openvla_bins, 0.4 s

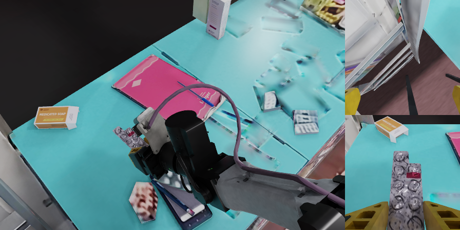R -67 70 694, -67 -12 73, 64 -59 49, 35. L -397 98 419, -2 21 98, 100 -5 3, 94. Camera 698, 0 -61 -79

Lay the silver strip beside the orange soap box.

92 123 134 128 129 125 78 128 128 128 128 128 128 255
